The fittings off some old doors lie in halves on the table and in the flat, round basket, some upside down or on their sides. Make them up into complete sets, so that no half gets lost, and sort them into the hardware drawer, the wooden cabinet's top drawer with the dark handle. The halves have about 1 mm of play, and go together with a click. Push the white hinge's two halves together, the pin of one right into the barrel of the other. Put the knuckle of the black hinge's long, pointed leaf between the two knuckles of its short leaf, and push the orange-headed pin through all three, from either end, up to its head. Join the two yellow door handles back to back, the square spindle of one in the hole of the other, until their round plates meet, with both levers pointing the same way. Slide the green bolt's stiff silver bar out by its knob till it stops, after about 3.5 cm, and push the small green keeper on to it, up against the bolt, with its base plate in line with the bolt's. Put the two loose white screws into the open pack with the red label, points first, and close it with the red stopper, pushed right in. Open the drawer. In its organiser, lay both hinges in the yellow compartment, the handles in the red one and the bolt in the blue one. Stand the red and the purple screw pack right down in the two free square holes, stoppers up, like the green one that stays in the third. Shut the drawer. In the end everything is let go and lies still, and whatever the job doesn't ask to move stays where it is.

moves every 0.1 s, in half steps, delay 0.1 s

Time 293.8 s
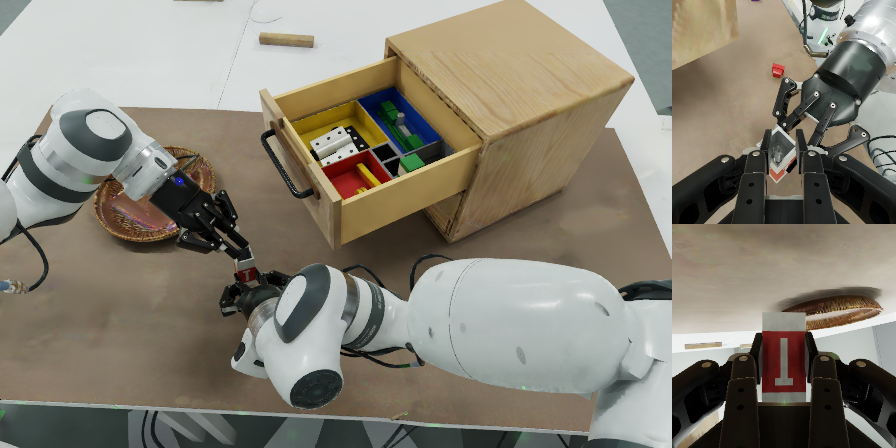C556 R456691352456552574411487456032e566589269 L457673353568563463466483408024e406583268

L496498504
L499496501
L499496499
L500496497
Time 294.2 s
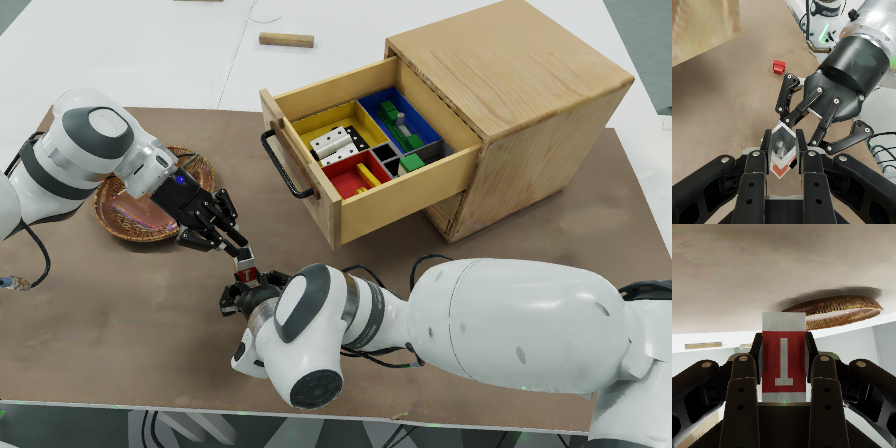C556 R456691352456552574411487456032e566589269 L457673354568564463466483408024e407583269

L498496496
L500496494
L500496494
L500498497
hold
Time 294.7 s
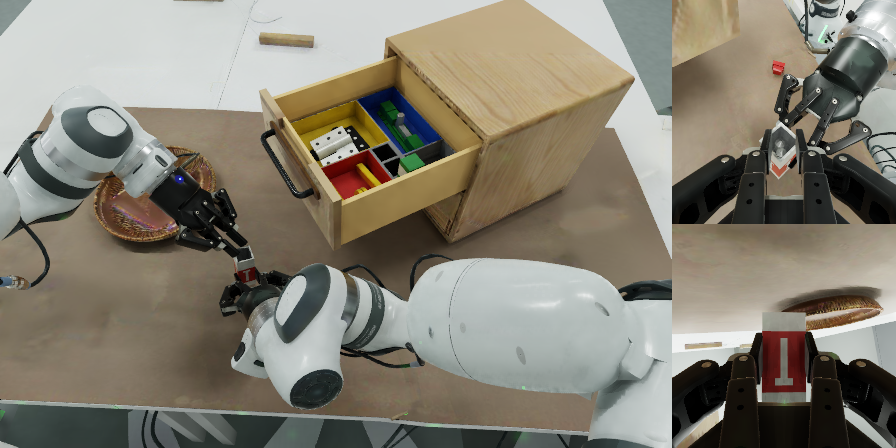C556 R456691352456552574411487456032e566589269 L456673354568563463465483408024e407583269

hold
hold
R506500487 L497486503
R513500474 L491472508
R527498449 L487448512504502504500
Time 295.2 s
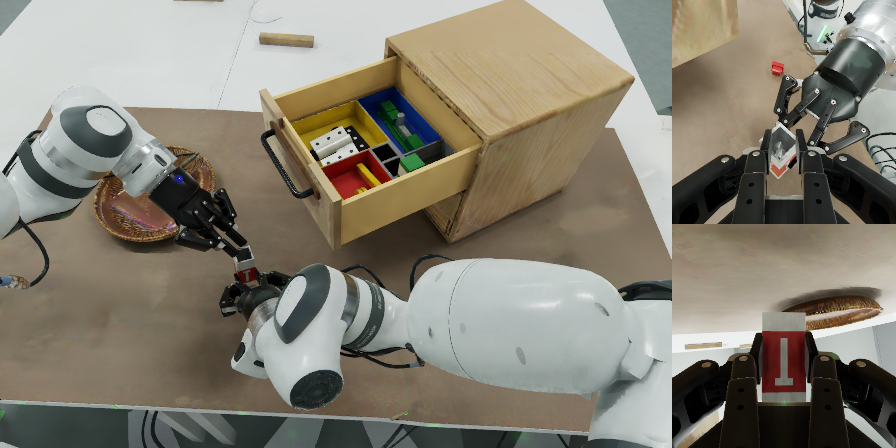C556 R456692351456552573411487456032e566589268 L456672354568563463465483408024e406583269

R538494427 L485430514508502509500
R536488438 L489442509508502509500
R541482435 L518446486511502515500
R543482436 L543452463515504519500
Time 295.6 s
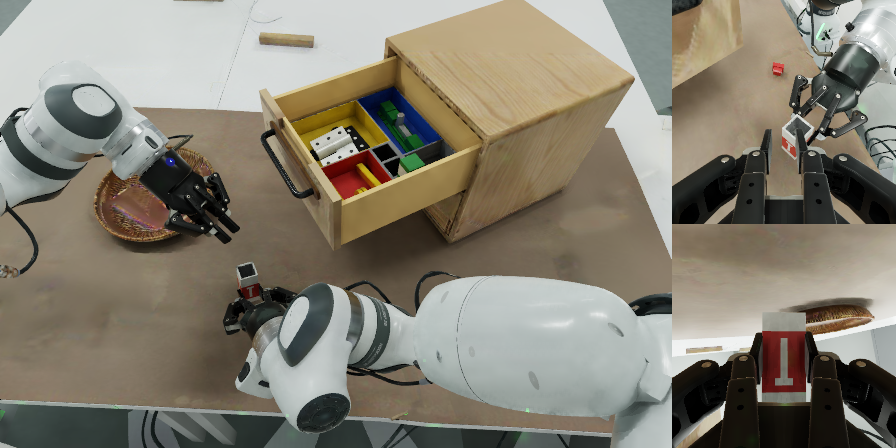C556 R459693343456552573411487456032e568587264 L454664356565567464463486408024e406583267

R543486439 L555458456517504520500
R543486439 L569470449520502520509
R543488439 L573484442519500517509
R543488439 L577498434519500517509
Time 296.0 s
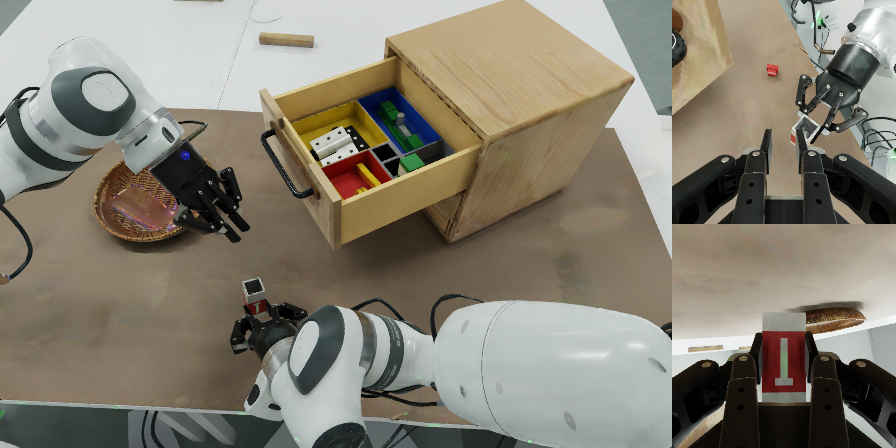C556 R464692334455552573412487455032e572585259 L462658350555576465458489410032e405582259

R537488452 L560504444515498513500
R535488451 L562508442513498512505
R537488450 L562512442515498510505
R539490444 L571516438516498512505
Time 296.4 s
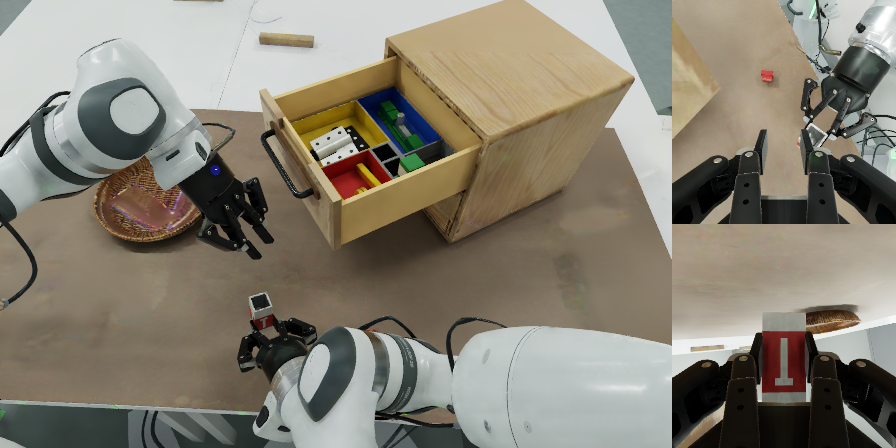C556 R467692327455552573412487455032e576583254 L472658343549581468456491411038e403582252

R534490453 L559514448513496509500
R534488455 L561518447513496509500
R534488455 L562524448513496509500
R535490454 L569530443515498510500
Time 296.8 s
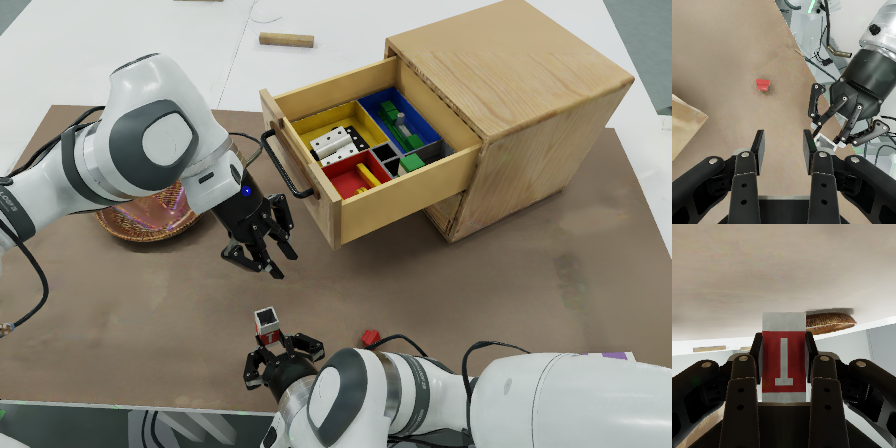C556 R471692321455552573412487455032e579582250 L482659335544585471454493411038e403582248

R529490461 L558526453512496508500
R524488473 L558532455512496508509
R519488482 L559538461512496508509
R516490488 L566546459513498509509
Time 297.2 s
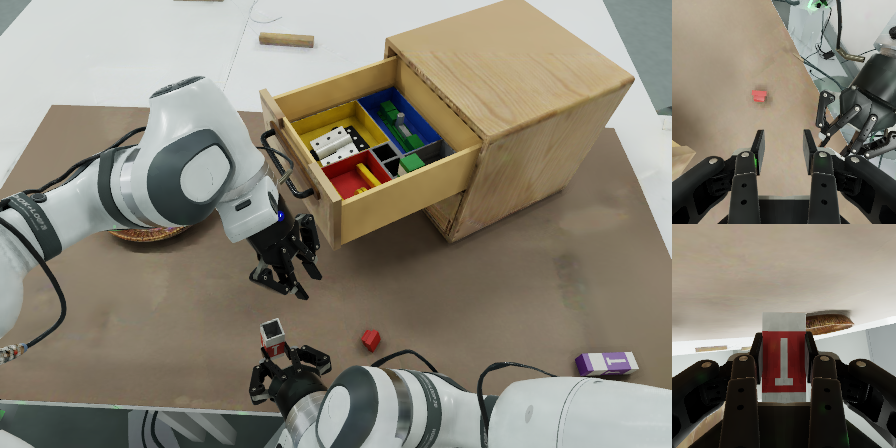C556 R473692316455552573412487455032e582581247 L491663329539588473452495412046e404582246

R514492491 L555540466512498508500
R509494492 L555550474510498509500
R508494494 L557560484509496508500
R508494494 L563572486510498509500
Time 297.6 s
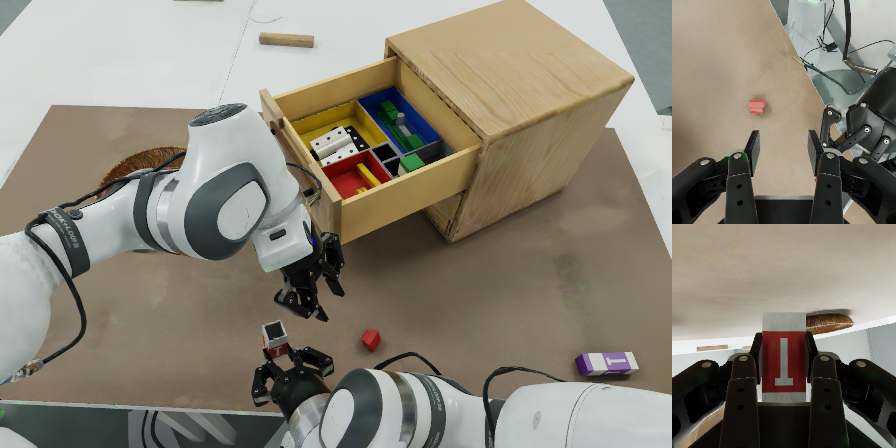C556 R474692316455552573412487455032e583581245 L500669324534591476450496413047e406582247

R507494495 L555564490509496508500
R507494498 L552570495509498508500
R504496501 L548576503509498508500
R503498503 L552584508509498508500
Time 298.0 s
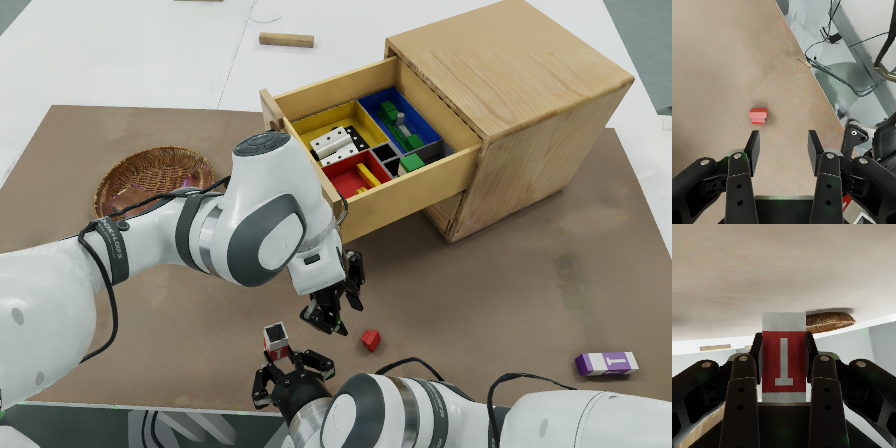C556 R475691315456551574411486456032e584581244 L507679322530593479449497414047e410582251

R502500504 L543570506507498507500
R500502506 L540574512507498507500
R499502504 L538570518509498505500
L537566519509498505500
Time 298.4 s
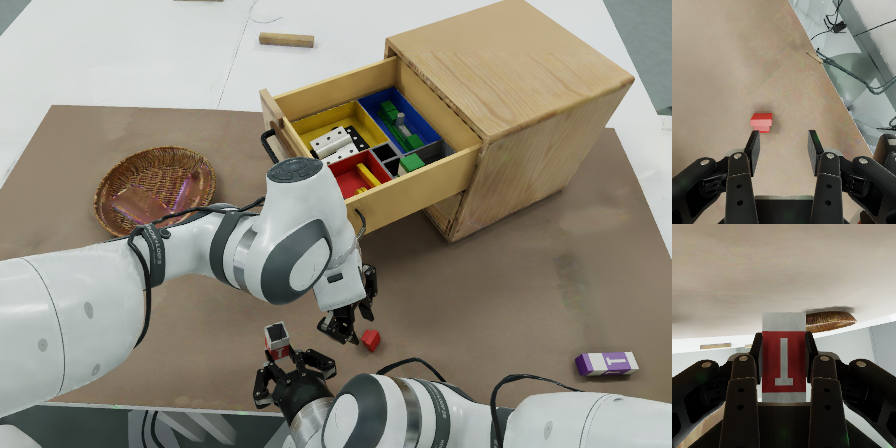C556 R475690315456551574411487456032e584581244 L511690323526595481447497415047e416582257

L535560518507496504500
R496502499 L532550515507496504500
R496502499 L528542514506496502500
L523534513506496502500
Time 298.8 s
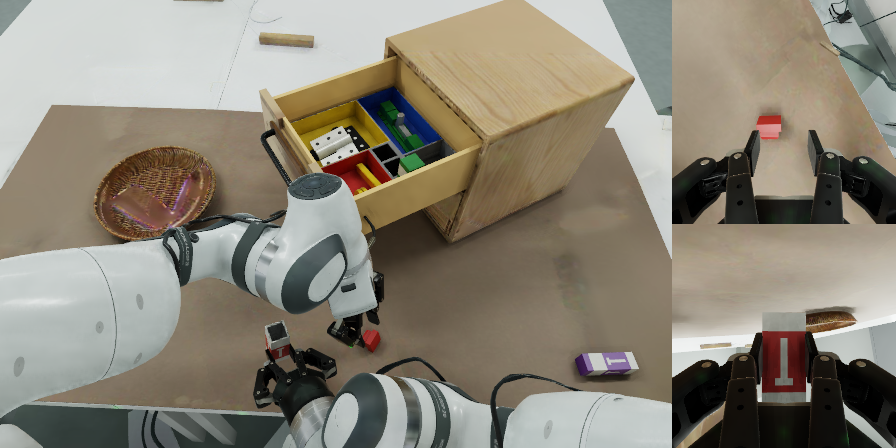C556 R475690315456551574411488456032e584581244 L514698325523596482446497416047e421584262

L522528511506496502500
L519524512506496502500
L519522509506496500500
L517520507506494500500
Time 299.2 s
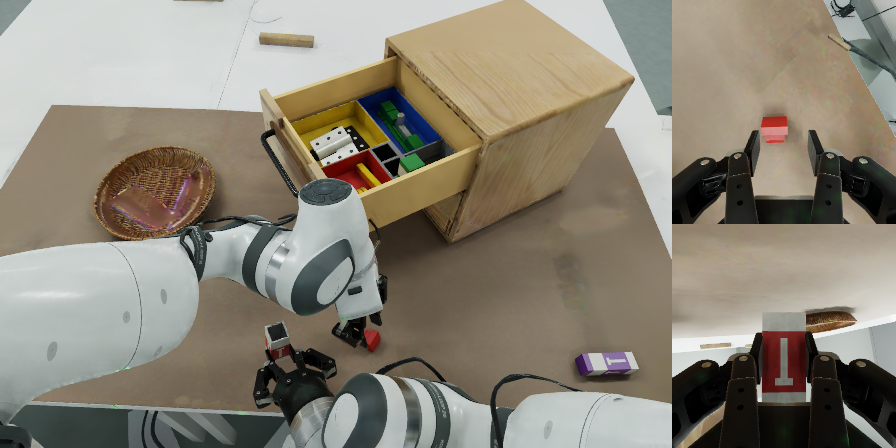C556 R475690315456551574411488456032e584581244 L515702326521596483445497416047e423584265

L517522507506494500500
L514516505506496500500
L514512505506496500500
L514506502506494500500
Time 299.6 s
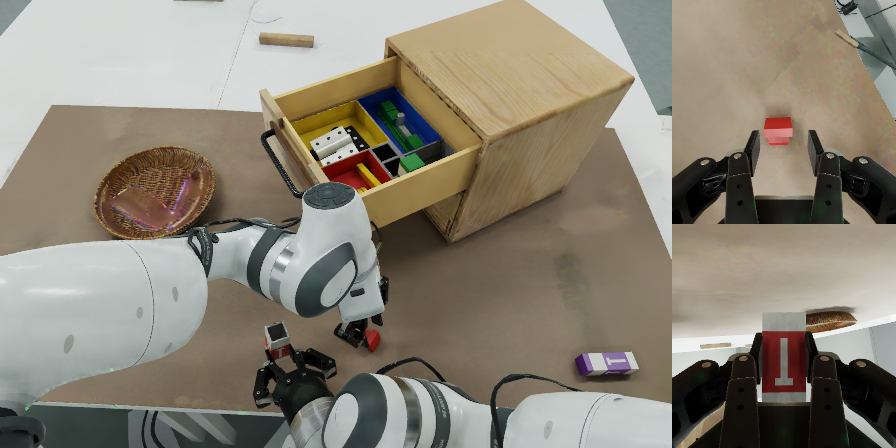C556 R475690315456551574411487456032e584581244 L516704327521596483445497417047e425585266

L513504501504494498500
L513502501504494498500
L511502502504494498500
L508504499
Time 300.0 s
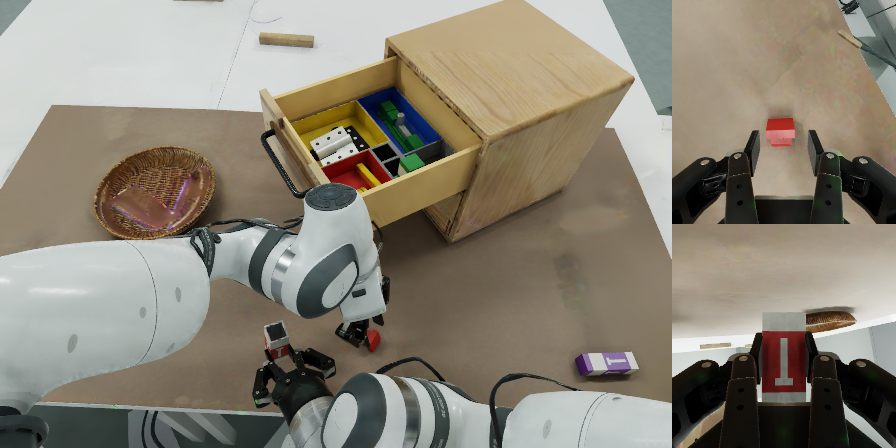C556 R475691315456551574411487456032e584581244 L517704327521597485446499416047e425585267

L504504498
hold
L494502500
L494502500
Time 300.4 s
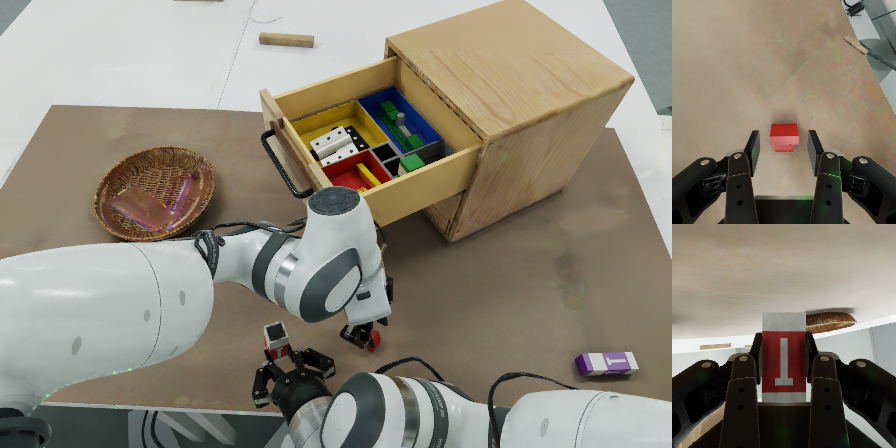C556 R475691315456552574411487456032e584581245 L518704327522597486447499415047e425585267

L494500500
L494500500
L494498500
L494498500
L497498500
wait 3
L500506497
L503514497
L507530493
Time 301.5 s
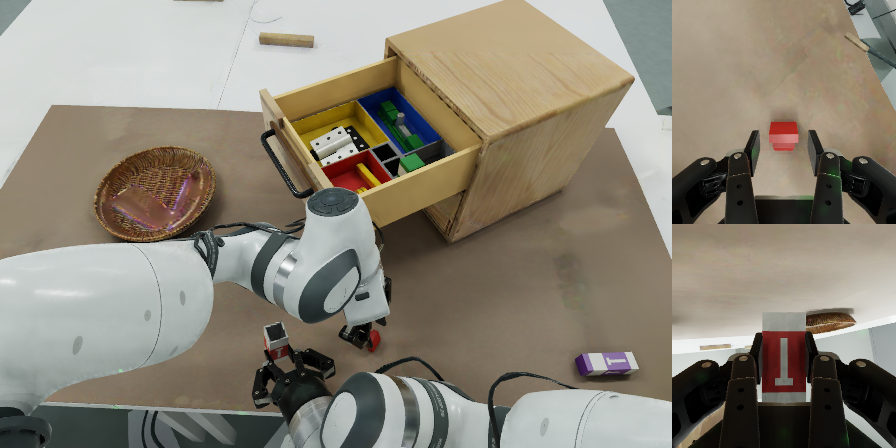C556 R475691315456552574411487456032e584581245 L517705327522597486447499415047e426585267

L512546492
L515550492
L518552492497500500500
L518542495
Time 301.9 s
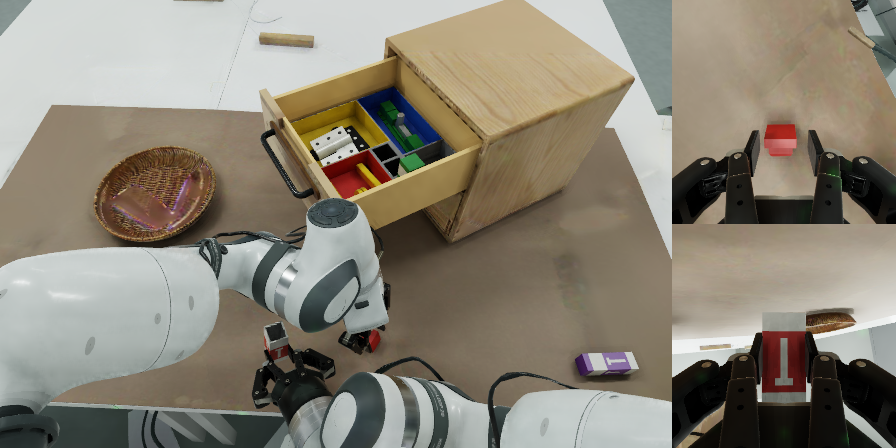C556 R475691315456552574411487456032e584581245 L517710326521597487447500415047e427586268

L518532497
L515520498
L515512498
L515508498499500499492
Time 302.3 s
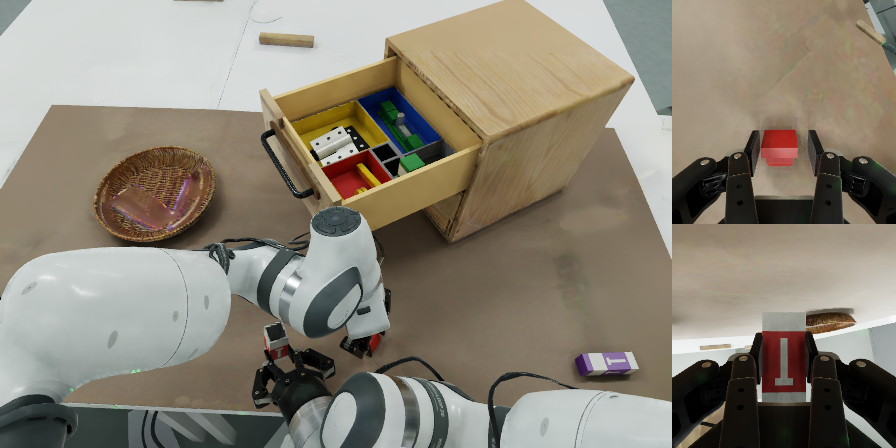C556 R475691315456552574411487456032e584581245 L518714326520597487448499415047e429587270

L515506498499500499492
L515506498499500499492
L513506498
L511504499
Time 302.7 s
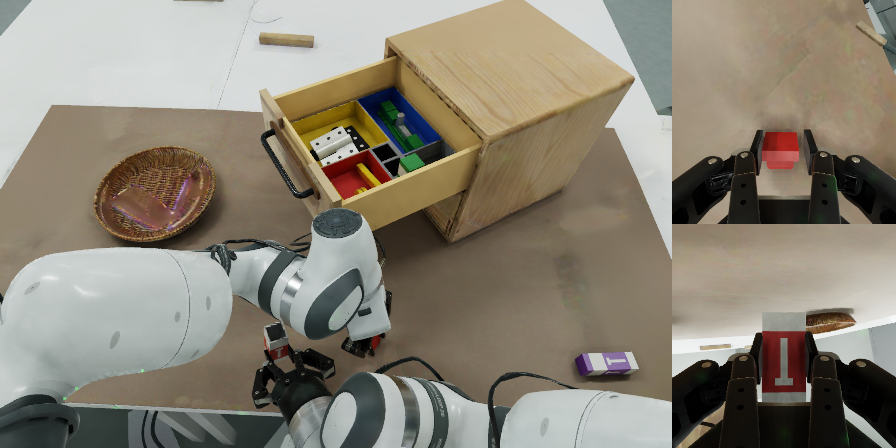C556 R475691315456552574411487456032e584581245 L518714326520597487447500415039e429587270

L510502501
L507500504
L504498501
L501498501
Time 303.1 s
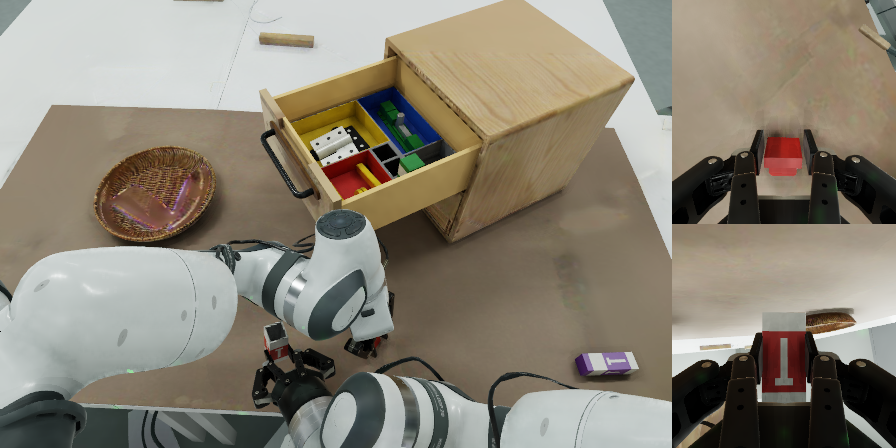C556 R475691315456552574411487456032e584581245 L520715326521597487447500415039e430587271

hold
hold
hold
hold
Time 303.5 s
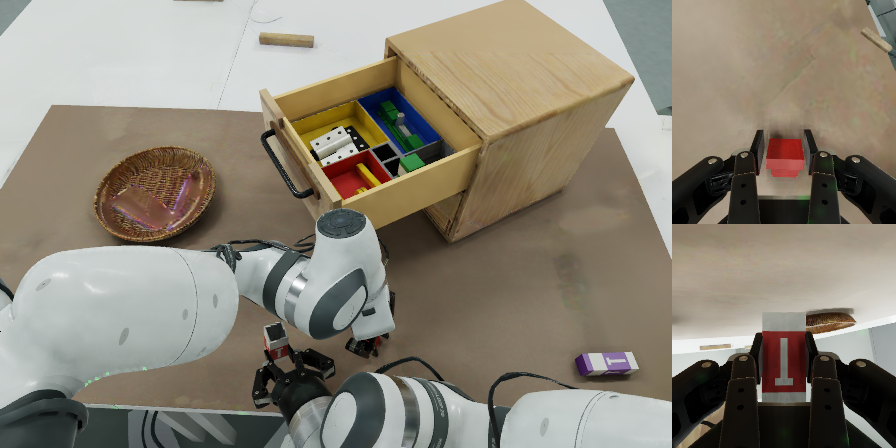C556 R475691315456552574411487456032e584581245 L520714326521597486448499415039e430587271

hold
hold
hold
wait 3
L499500499500500500481
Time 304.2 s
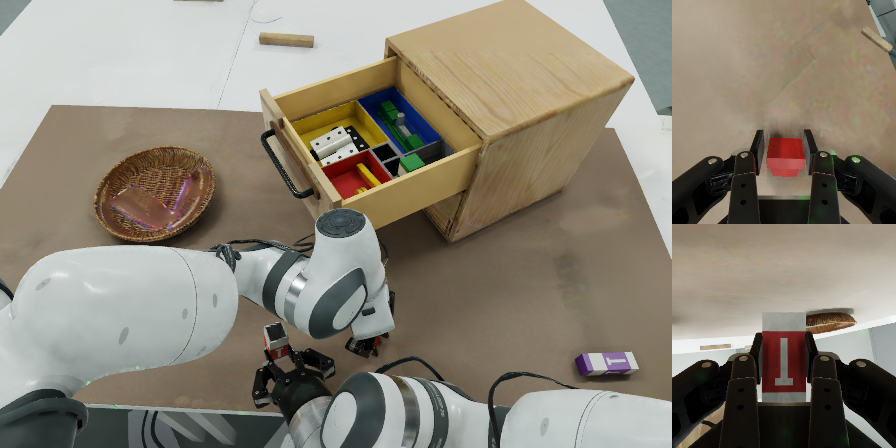C556 R475691315456552574411487456032e584581245 L520714326521597486448499415039e430587271

L499500499500500500481
L499500499500500500482
L499500499500500500489
L499500499500500500489
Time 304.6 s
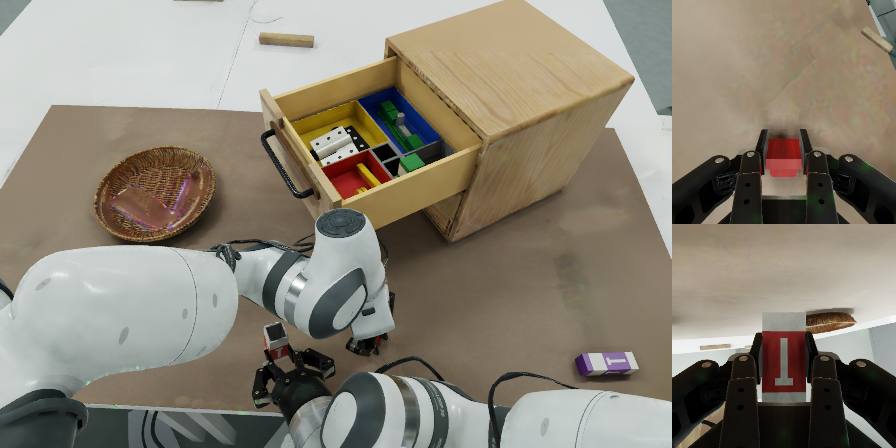C556 R475691315456552574411487456032e584581244 L520714326521597486448499415031e429587270

L499500499500500500489
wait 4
L499486499
L497474497
L497444497
L497418497
L496414499
L494420500
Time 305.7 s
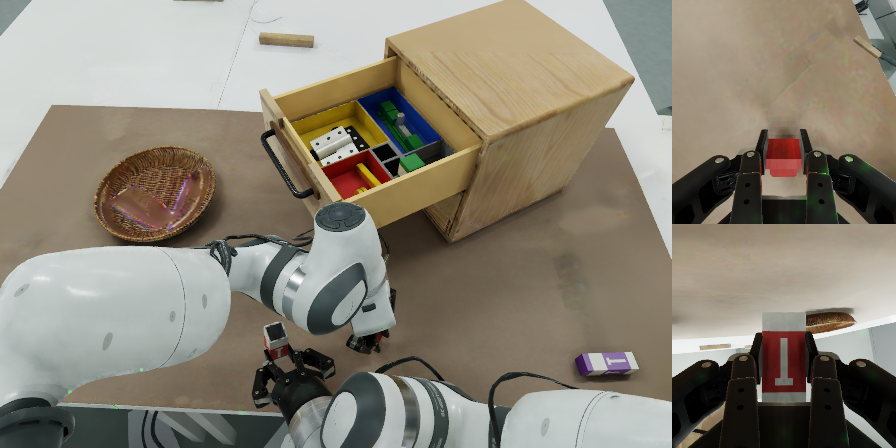C556 R475691315456552574411487456032e584581244 L520707326522597486448500415031e427586268

L494448500
L493472502
L495488503
L493494505
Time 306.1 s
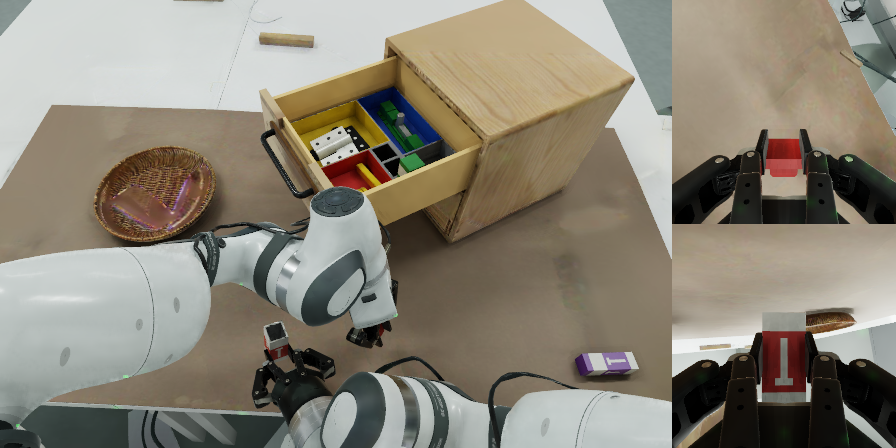C556 R475691315456552574411487456032e584581244 L520701325523596486448500415031e425585265

L493496505
L493494505
L495494506
L498494506
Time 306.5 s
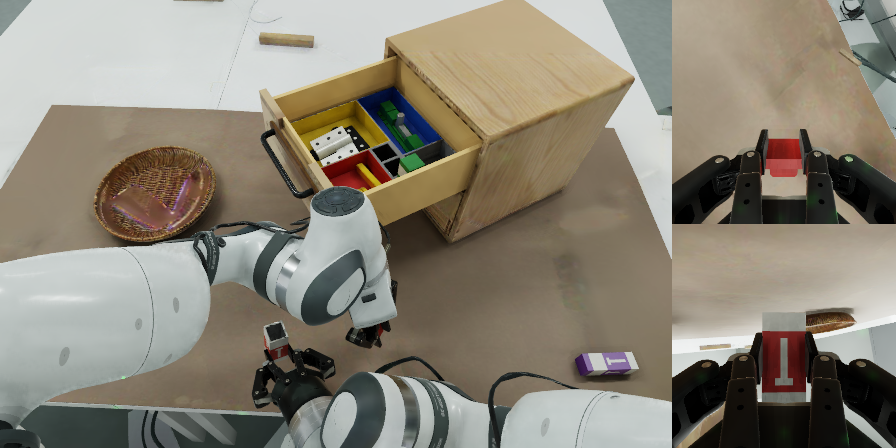C556 R475691315456552574411487456032e584581244 L520701325522597486448500415031e425585265

L499496504
hold
hold
hold
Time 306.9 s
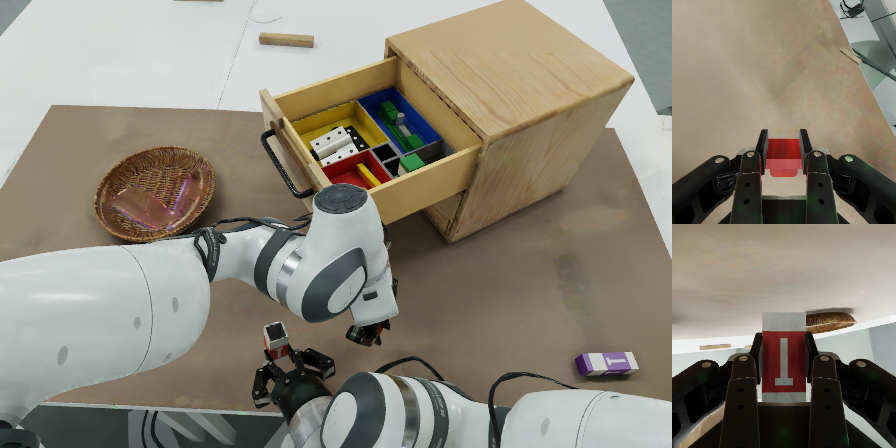C556 R475691315456552574411487456032e584581244 L520700326521597486448499415031e424585265

hold
R495500503502498504490 L505484491493502496490
R488500505505498507490 L512466481487504494490
R479498508508498512490 L516440466477508487490
R472500510511498518490 L519422455471510482490
R465502512511498521490 L517418454470512479490
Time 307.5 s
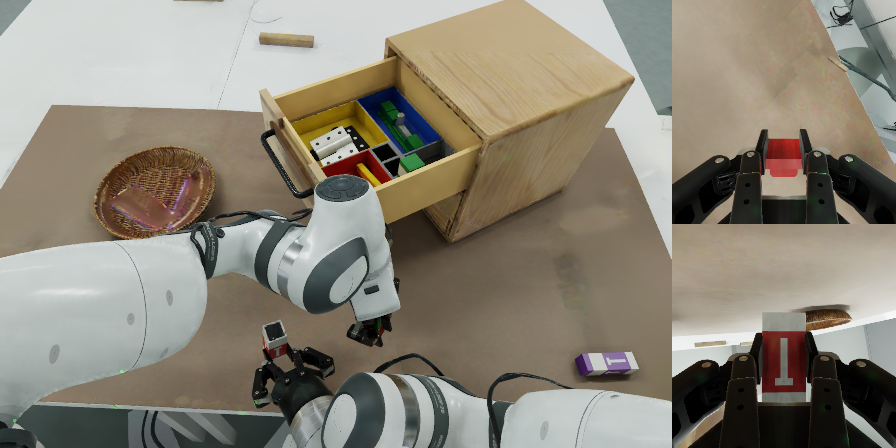C556 R474689316453548574413486453032e583581245 L521695322522595477446492416031e423584264

R459506510513498522490 L504414453470512476490
R451506507514498523490 L491414452470512476490
R448506505514498523490 L483420456470512476490
R445504505513496525490 L468422464470512476490
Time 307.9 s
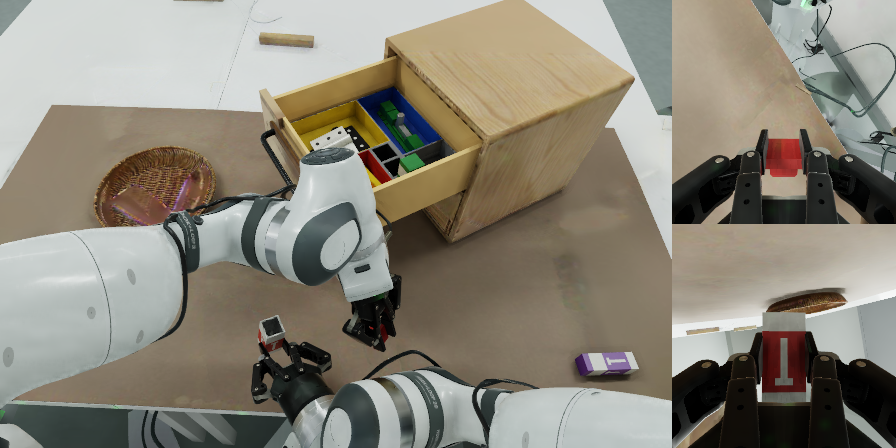C556 R471689318448538576415483451032e581582247 L519682315528588462442484420031e420583262

R445504508511496523490 L456426469470510473490
R447502509511496523490 L453432474470510473490
R448502510510496522490 L444440482471510472490
R451502510510496522490 L436446488471510472490
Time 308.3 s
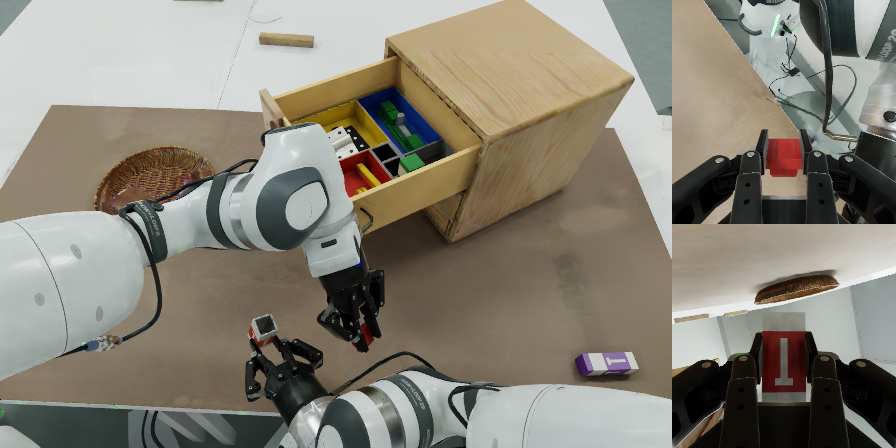C556 R467688320444529578417479448032e577582250 L510672312532579447436477426031e416583260

R454502510510496522490 L434452493471508472490
R461502505505496518490 L431460500471506472490
R466504499502496515490 L429466504470506471490
R469502496501498511490 L432472507473506470490
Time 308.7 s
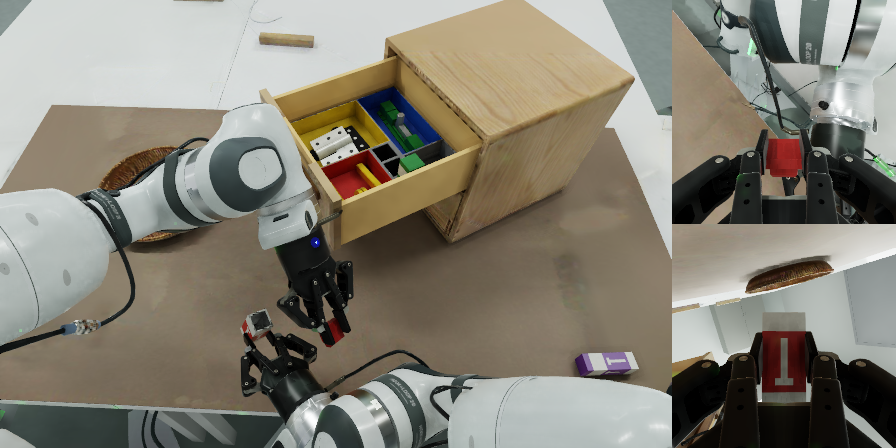C556 R464688322441523578419476446032e574583252 L497665311536566434431472433031e413582261

R473500495501498511490 L433482513471506469490
R476502494501498508490 L433492518470506471490
R476502494501498508490 L436500524470506471490
R477504493501498508490 L446510527473504473490
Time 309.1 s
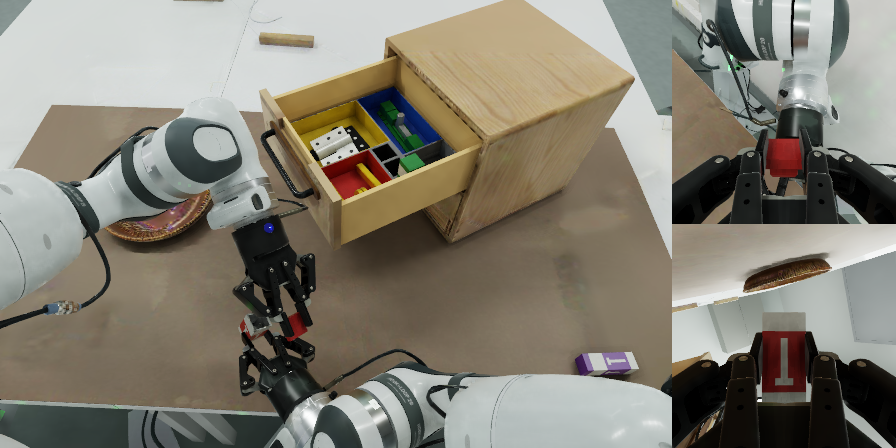C556 R463688322441522578420475446032e573584253 L482662312539552424426469440031e412583264

R478504494499498507490 L461514529477504474490
R484506497 L472516529482504478490
R492504501 L482514527486502480490
L487512526489502482490
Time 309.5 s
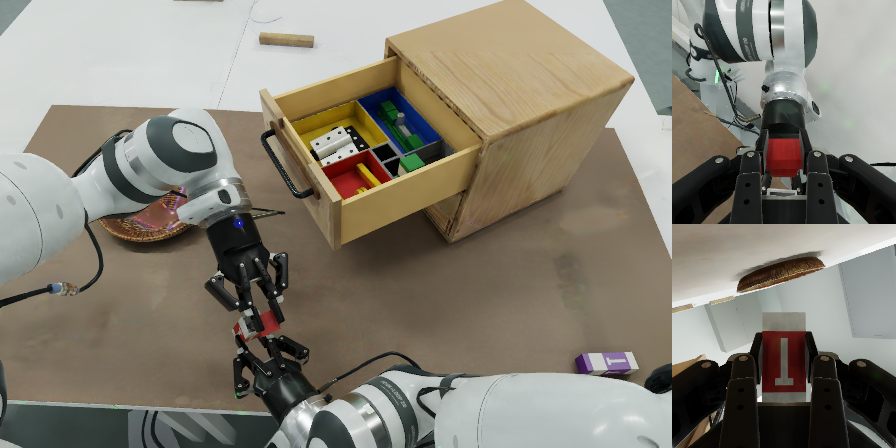C556 R461689322439520577421473445032e571584254 L474663314541540418423468445031e413584271

L492510525491502484490
R503496500 L500508521495500488490
R504496501 L503512521498500487490
R504496501 L503514518498500487490
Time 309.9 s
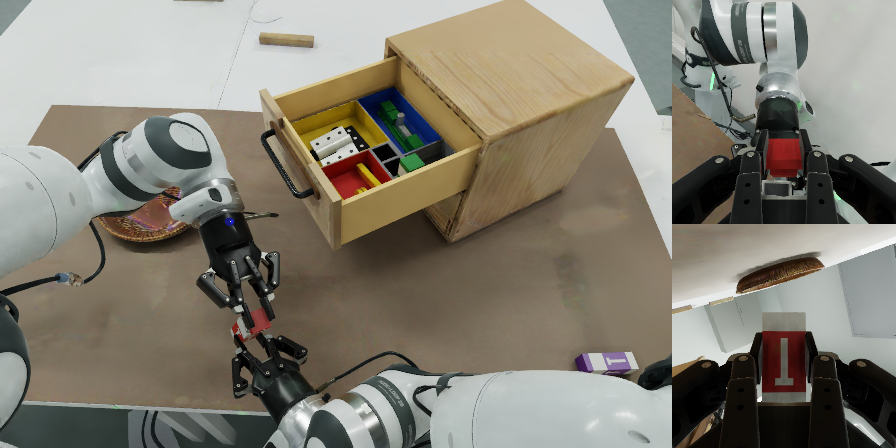C556 R460689322439520577421473445032e571584254 L471664315542535416421468447031e414585275

R504496501 L500516518496500486490
R504496501 L497518519495500488490
R504496501 L500516518496500489490
R504496501 L504514517498500490490
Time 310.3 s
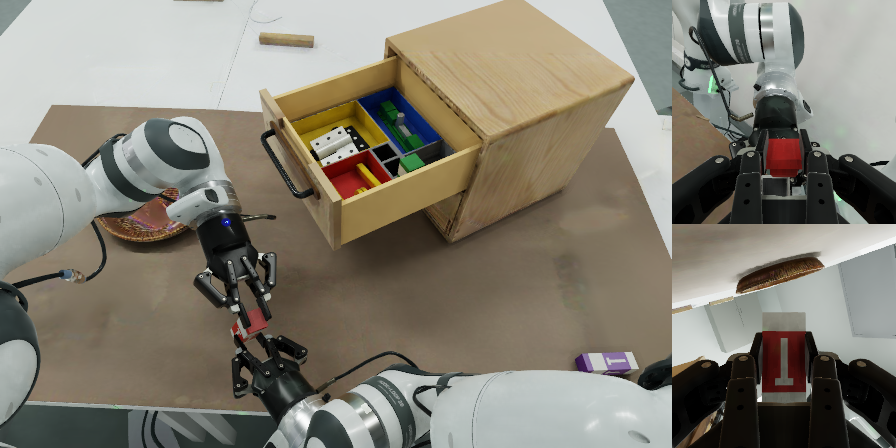C556 R460689322439520577421473445032e571584254 L469665316542531415420468449031e414586277

R504496501 L508512515501500490490
R504496501 L511508515502500491490
R504496501 L511508515502500491490
R506498500 L511508515502500491490
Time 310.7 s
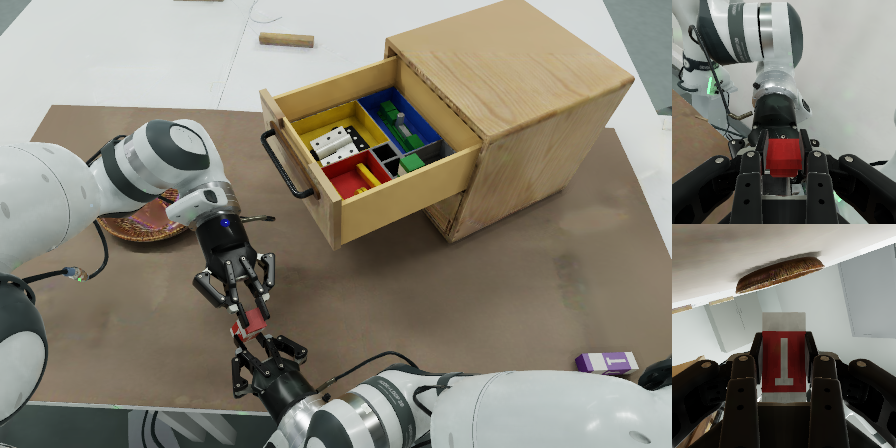C556 R460689322439520577421472445032e571584254 L469665316542530415420469449031e415587279

R506500500 L511508512502500494490
R506502500 L508506509
R506502500 L507502507
R504502498 L507500504
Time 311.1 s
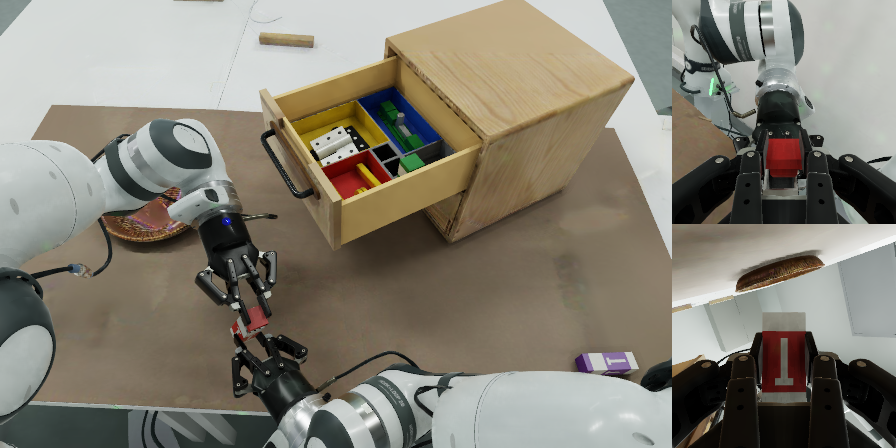C556 R461688322439520577421473445032e571584254 L470666318543530415419471449031e415587280

L504498501
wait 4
L500502497
L500506497
L500510497
L499514499501502501490
L499514499
L499514499
L499516499
L499516499
L496520499
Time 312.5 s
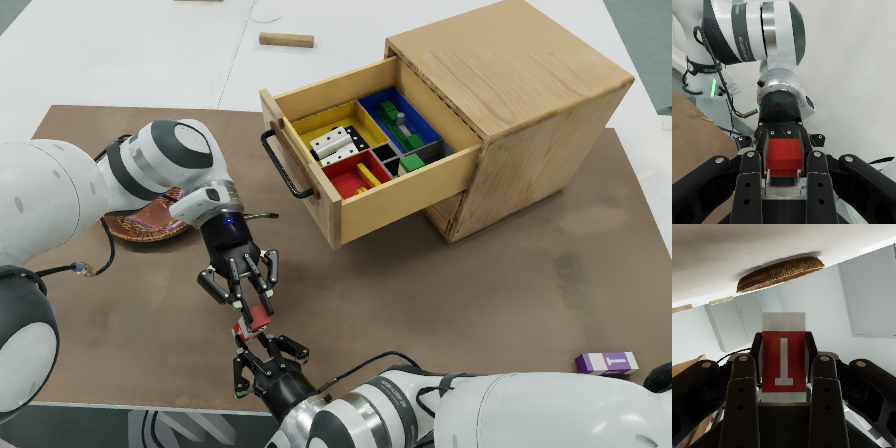C556 R461689322439520577421473445032e572584254 L470667318543529415419471449031e416587281

L493520499
L490522499
L489522498
L489518498
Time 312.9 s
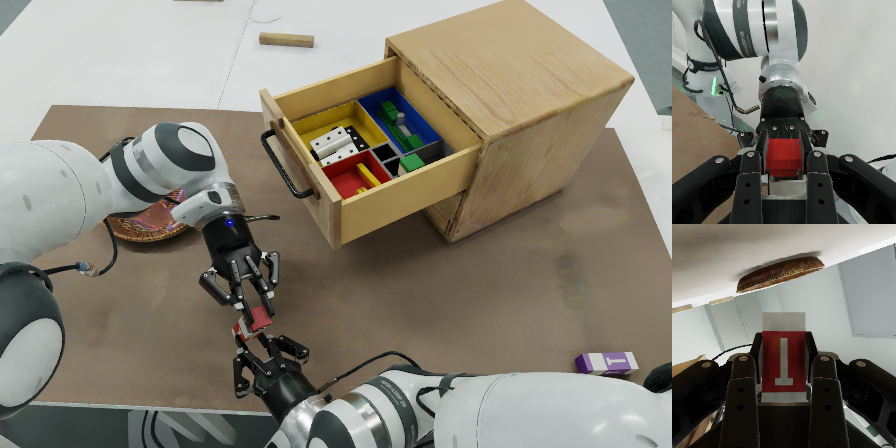C556 R461689322439520577421473445032e572584254 L470669319543529415419472449031e416588282

L487520497
R497496500 L486522498
R497496500 L487520499
R497496500 L489516501
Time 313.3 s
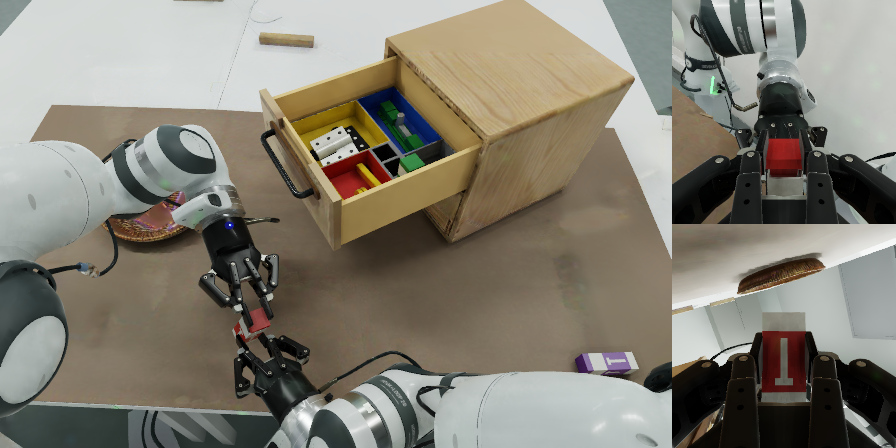C556 R461689322439521577421473445032e572584254 L470670318542529414418471450031e417588283

R497496500 L489516501
R497496500 L490514499
R497496500 L490514499
R497496500 L492514501
R497496500 L493510499
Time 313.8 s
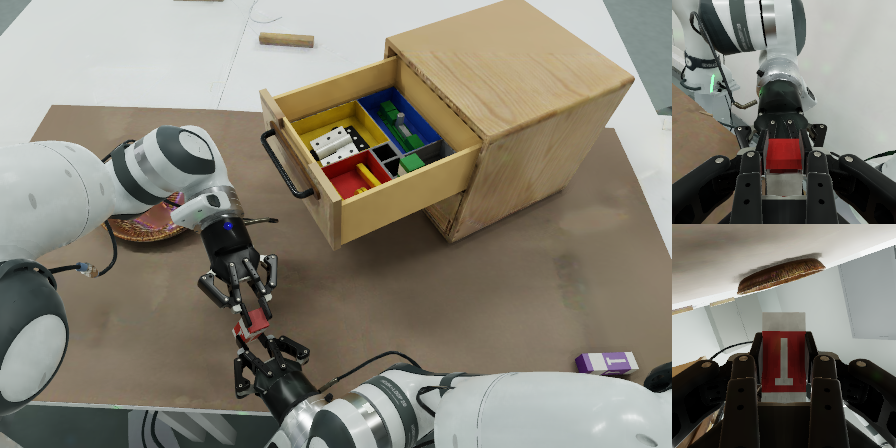C556 R461689322439521577421473445032e572584254 L469672319542530415418471450031e416588283

R499496501 L497502497
R497496503
R497496503
R497496503
R497496503
R497496503
R497496503
R497496503
R497496503 L499500499500500500514
R499496501 L499500499500500500512
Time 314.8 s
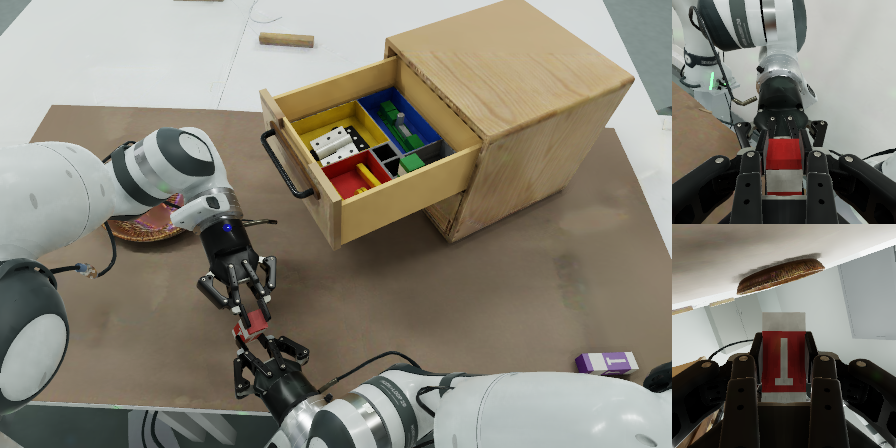C556 R461689321439521577421473445032e572584254 L468672319542530415419471450031e416588283

R499496501 L499500499500500500512
L501498499500500500506
R507516493 L504492501
R509518492 L506490502
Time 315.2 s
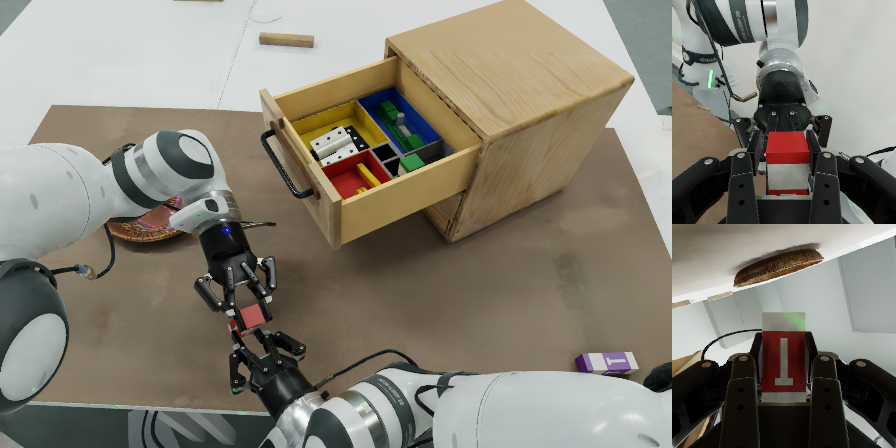C556 R460686323439518577421472445032e572584254 L468673318542531414419471450044e416588283

R509518492 L506490502
R508518494 L506490502
R505514494 L506490502
R503510497 L506490502
